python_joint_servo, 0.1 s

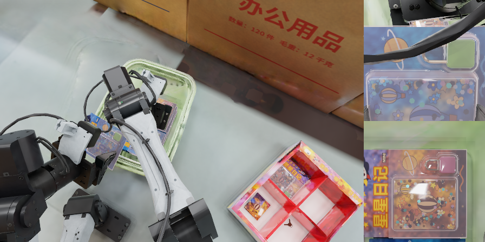R joints 56 132 127 -67 18 44, 336 198 140, 41 6 -91, 16 -99 0, 82. L joints 36 34 55 -73 27 26, 163 223 245, 70 -6 -71, -2 -100 6, 68. Camera 147 -5 783, 30 16 -94, 48 -87 0
right.servo_j([0.970, 2.311, 2.218, -1.172, 0.307, 0.763])
right.gripper.move(0.082)
left.servo_j([0.625, 0.600, 0.952, -1.278, 0.473, 0.459])
left.gripper.move(0.068)

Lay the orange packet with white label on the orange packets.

right.servo_j([0.951, 2.357, 2.240, -1.153, 0.293, 0.760])
right.gripper.move(0.083)
left.gripper.move(0.056)
